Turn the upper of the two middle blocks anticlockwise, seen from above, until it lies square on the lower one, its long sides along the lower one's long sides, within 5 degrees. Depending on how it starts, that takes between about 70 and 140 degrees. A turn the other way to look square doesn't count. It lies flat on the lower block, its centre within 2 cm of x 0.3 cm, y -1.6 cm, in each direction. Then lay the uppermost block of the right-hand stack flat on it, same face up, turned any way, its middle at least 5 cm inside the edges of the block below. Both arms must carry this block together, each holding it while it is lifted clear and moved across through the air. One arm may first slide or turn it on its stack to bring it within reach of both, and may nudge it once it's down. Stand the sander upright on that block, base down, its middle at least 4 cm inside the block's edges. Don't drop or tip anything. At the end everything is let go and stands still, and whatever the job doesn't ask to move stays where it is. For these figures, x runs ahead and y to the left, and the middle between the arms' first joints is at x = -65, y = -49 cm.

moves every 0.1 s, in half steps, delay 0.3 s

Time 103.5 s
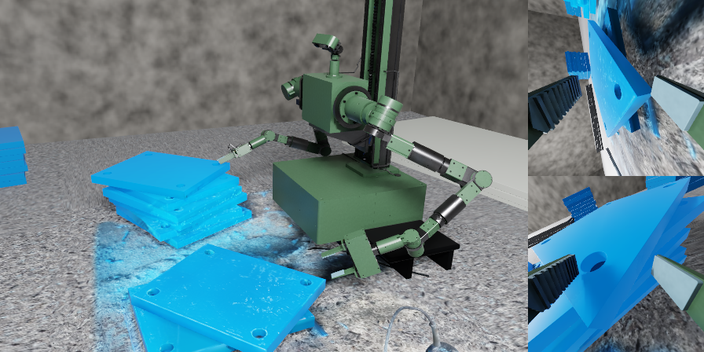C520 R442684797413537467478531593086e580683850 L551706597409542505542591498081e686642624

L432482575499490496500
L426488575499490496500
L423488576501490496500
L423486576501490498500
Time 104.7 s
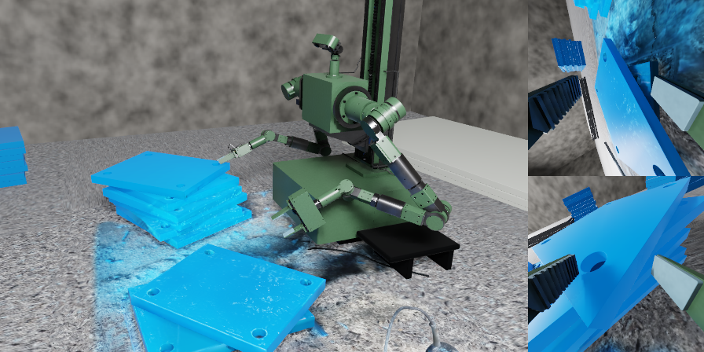C520 R442684797413537467478531593086e580683850 L507697642415551485550586509081e646679619

Re500500500 L458510515e462528546
Re500500500 L482498504e490514543
Re500500500 Le511506540
Re500500500 Le511504540
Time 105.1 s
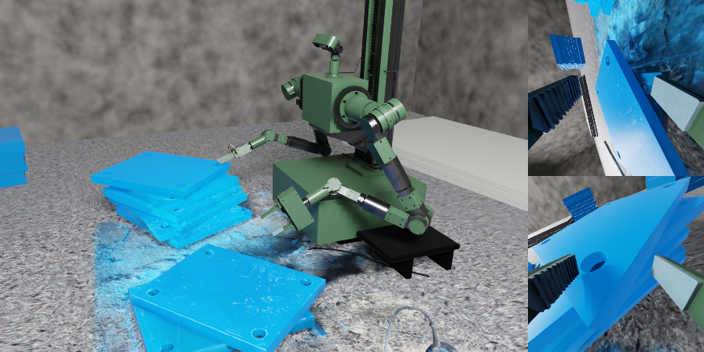C520 R442684797413537467478531593086e580683850 L499697645415550484549587510081e638686629

L458510515500494500500
Re500500500 L458510515e457522548
Re500500500 L483498505e488510545
Re500500500 Le509502544
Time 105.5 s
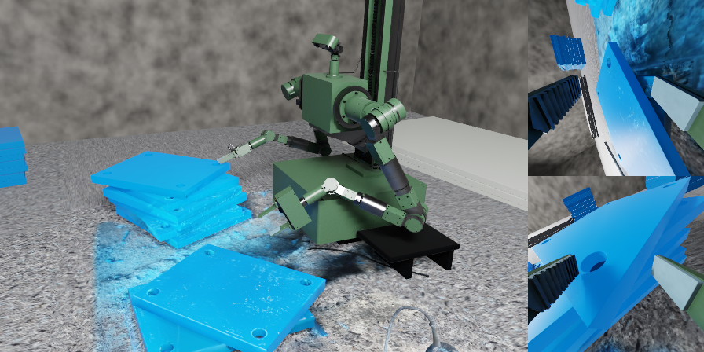C520 R442684797413537467478531593086e580683850 L497698645416551481549586511081e636689637

Re500500500 Le508500548
L457512512501498498500
L457510512
L482498504
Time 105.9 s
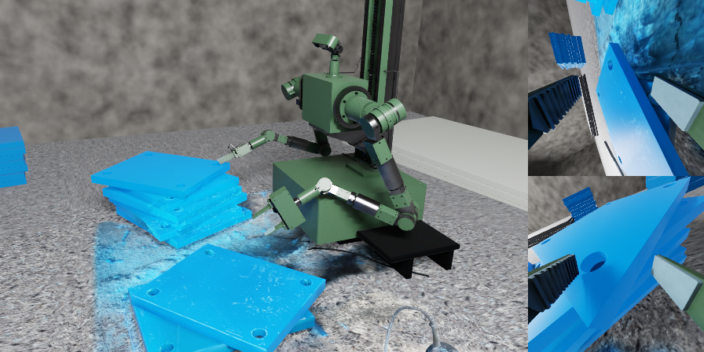C520 R442684797413537467478531593086e580683850 L494698646416550481549587511081e631691644

hold
hold
hold
L494500498501502498500
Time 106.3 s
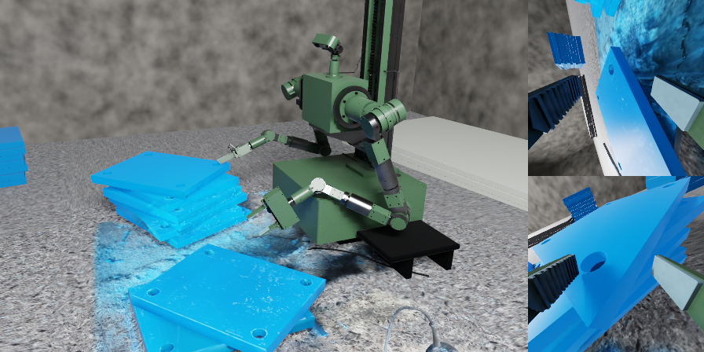C520 R442684797413537467478531593086e580683850 L489700649416551481549586512081e627693648

L489498496501506498500
L478494490499512496500
L469494485501518492500
L456490480502524490500
L447488476500530487500
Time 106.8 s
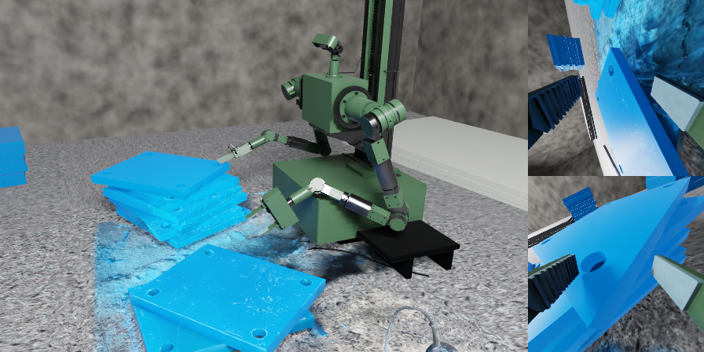C520 R442684797413537467478531593086e580683850 L487700648416553485552585510081e622692641

L443494492500524489500
L440502508498518493500
L437518539501510496500
L433524556
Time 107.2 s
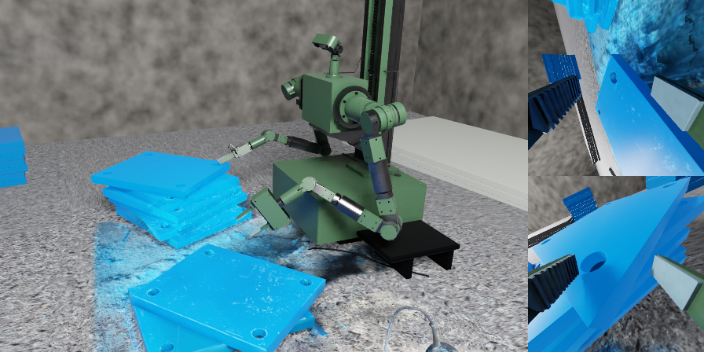C520 R442684797413537467478531593086e580683850 L477698643420559499559580500081e608691624

L435530566
L437532566
L450550543
L464566523
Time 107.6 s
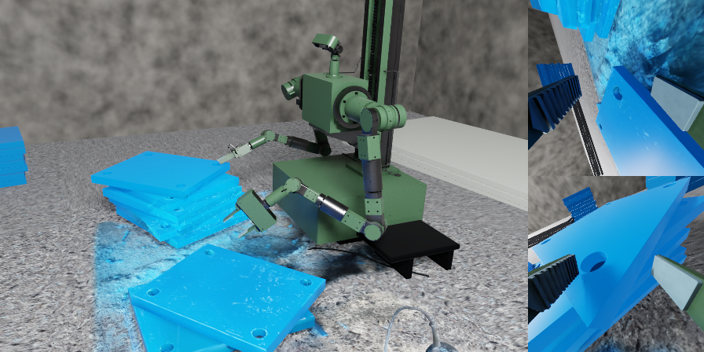C520 R442684797413537467478531593086e580683850 L464705654422562503562578498081e595691625

L483570506
L491562495
L496544494
L499528497
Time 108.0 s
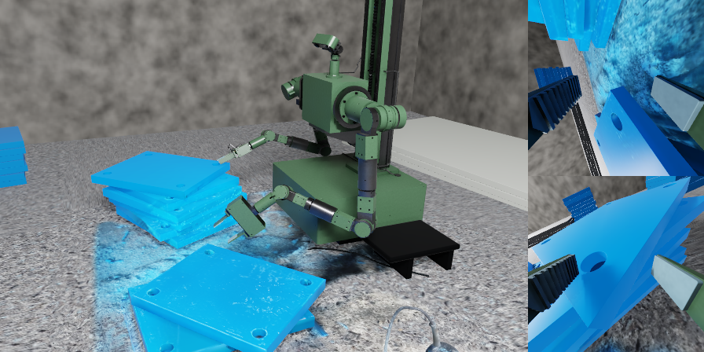C520 R442684797413537467478531593086e580683850 L456717660421562504562579498081e591692632

L499512502
hold
hold
hold
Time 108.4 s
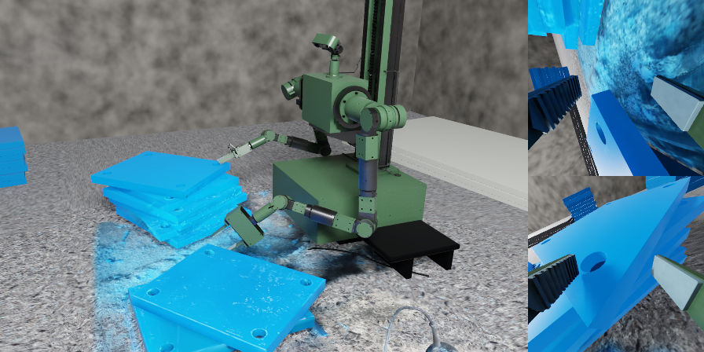C520 R442684797413537467478531593086e580683850 L456723659421562504562579498081e592693632

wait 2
L495502492
L489504483
L489502483
L491500488497502501500
L491502488
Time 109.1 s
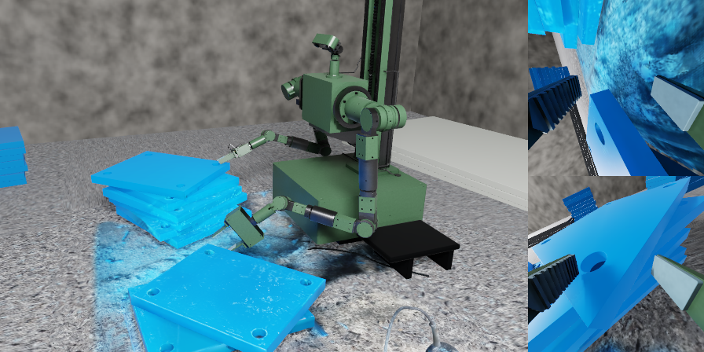C520 R442684797413537467478531593086e580683850 L455724658421562504561579498081e592693632

L491502488
L491500488
L493502489
L493502491
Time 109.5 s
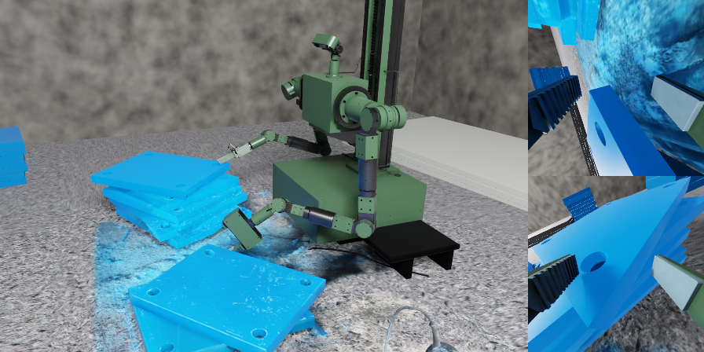C520 R442684797413537467478531593086e580683850 L453725655421561504561579497081e591692630

L495502492
L496500492
L496500494
L494500493
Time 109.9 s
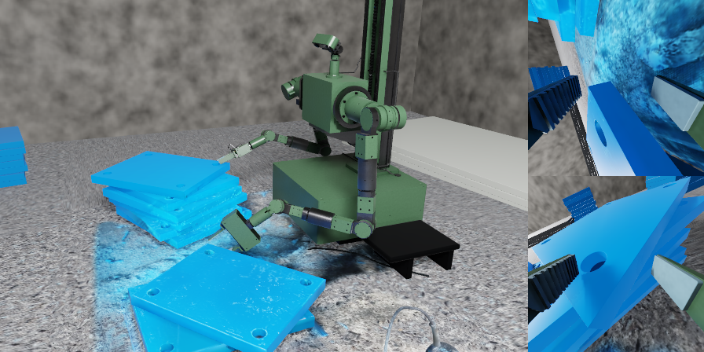C520 R442684797413537467478531593086e580683850 L452725653421561504561579497081e589691628

L495502492
L495502492
L494500493
L495500492
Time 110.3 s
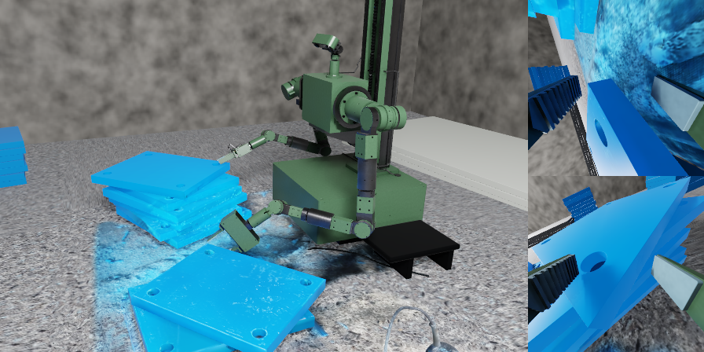C520 R442684797413537467478531593086e580683850 L451725652421561504561579497081e589691627

L496500494
L496502494
L496502494
L496500494
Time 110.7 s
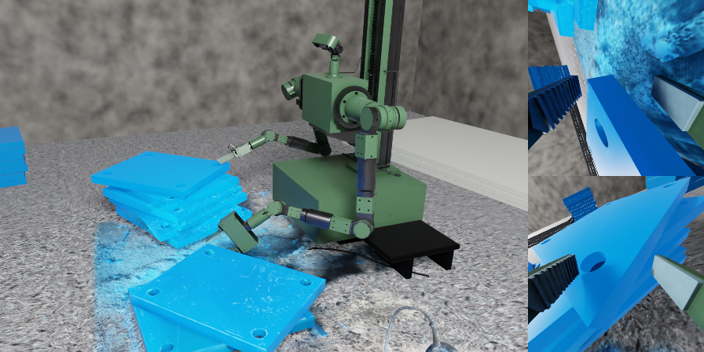C520 R442684797413537467478531593086e580683850 L450725651421561504561579497081e588691626

L497498497500500500460
L499500497500500500460
L500500500500500500460
L500500500500502500460
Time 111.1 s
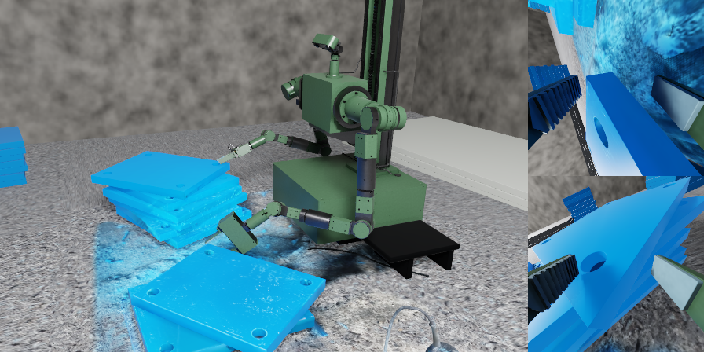C520 R442684797413537467478531593086e580683850 L449726650421561504561579497066e587690625

L501502498500502500460
L501502498498500499460
hold
hold
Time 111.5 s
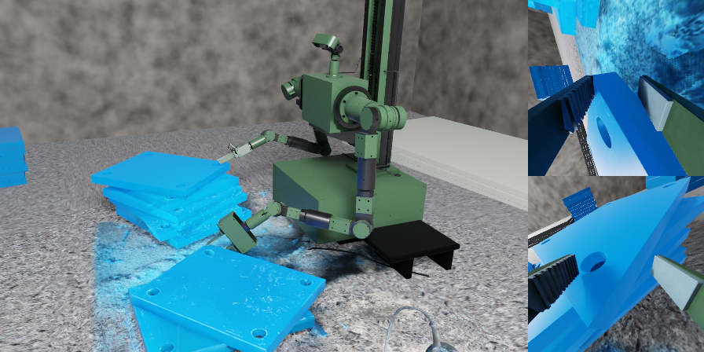C520 R442684797413537467478531593086e580683850 L449725650420560505560580497050e587690625

hold
hold
L500500500500502500525
L500500500500502500525
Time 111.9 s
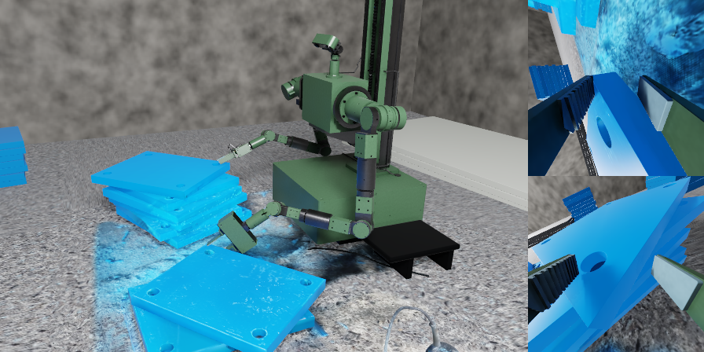C520 R442684797413537467478531593086e580683850 L449725650421561505561580497050e587690625

L500500500500500500520
hold
hold
hold
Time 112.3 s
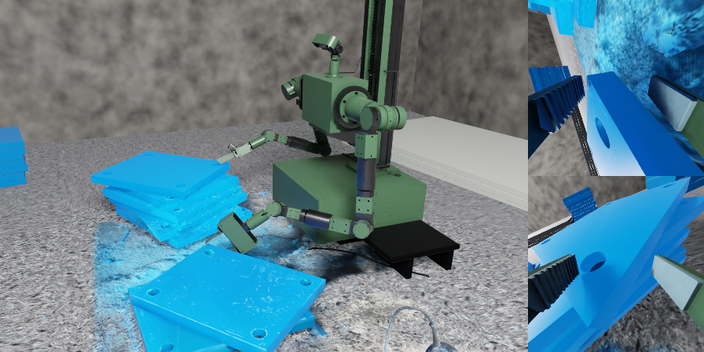C520 R442684797413537467478531593086e580683850 L449726650421561505561579496074e587690625

hold
L499500497
L496502494
L495500492
L498500493
L498500493
L496502492
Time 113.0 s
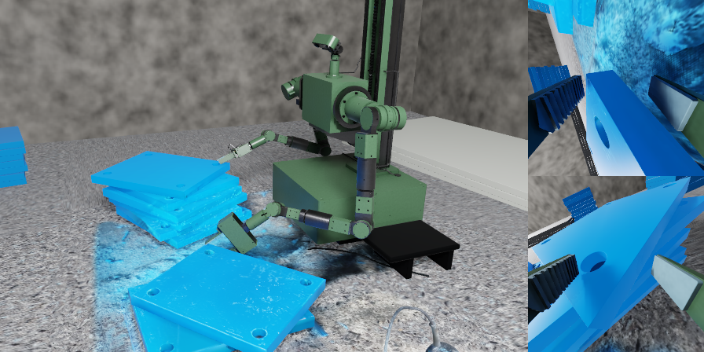C520 R442684797413537467478531593086e580683850 L448726649421561505561579496074e587690624

L496502494
L499500497500500500460
L500500500500500500460
L498500499500500500460
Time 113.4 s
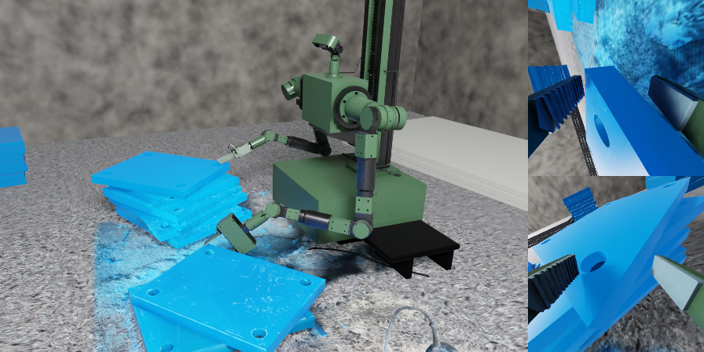C520 R442684797413537467478531593086e580683850 L448726647421561505561579496074e586690623

L498500499500500500460
L500500500500500500460
hold
hold
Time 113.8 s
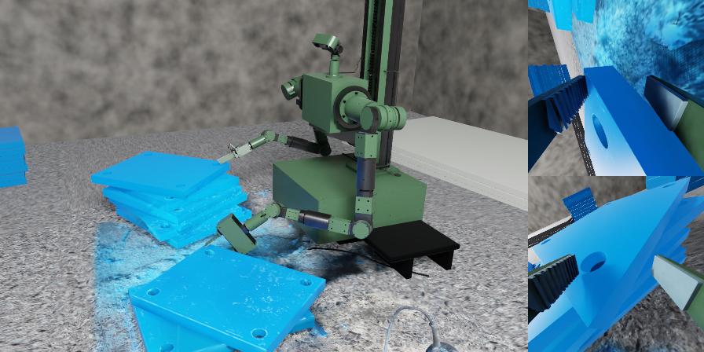C520 R442684797413537467478531593086e580683850 L448726648421561505561579497064e586689623

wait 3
L500498500
L498496499
L496496499
L496496501
L496494501
L496494501
L496494499
L496494499
